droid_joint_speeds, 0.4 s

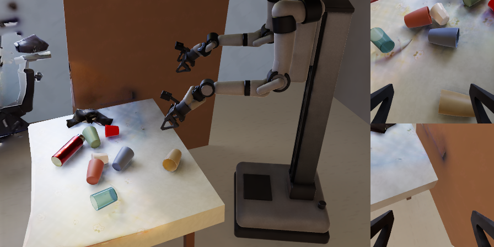R joints 6 15 -1 -97 0 40 -1, 585 -276 256, 73 -11 -67, 4 -98 21, 89. L joints 6 14 0 -97 0 41 -1, 583 269 253, 72 10 -69, -3 -98 -18, 89. Torso joints 680. Base. Camera 358 1737 1267, 8 -82 -56, -100 -9 0

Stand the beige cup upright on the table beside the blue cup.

[0.00, 0.00, 0.00, 0.00, 0.00, 0.00, 0.00, 0.01, 0.00, 0.00, 0.00, 0.00, 0.00, 0.00, 0.00, 0.01, 0.000, 0.042, 0.023, -0.080]
